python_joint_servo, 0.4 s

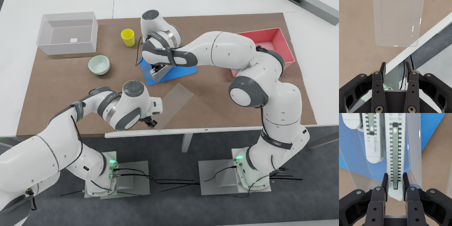R joints 31 30 15 -87 -4 115 97, 478 91 87, -5 2 -100, -76 -65 2, 23. L joints -39 -41 -23 -163 -18 123 -3, 170 137 91, 0 0 -100, -66 -75 0, 41. Camera -156 20 1026, 37 0 -93, -4 -100 -2
right.servo_j([0.545, 0.522, 0.264, -1.517, -0.069, 2.004, 1.695])
right.gripper.move(0.023)
left.servo_j([-0.688, -0.715, -0.408, -2.837, -0.311, 2.147, -0.054])
left.gripper.move(0.041)

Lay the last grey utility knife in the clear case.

right.servo_j([0.563, 0.532, 0.246, -1.529, -0.120, 2.031, 1.752])
right.gripper.move(0.000)
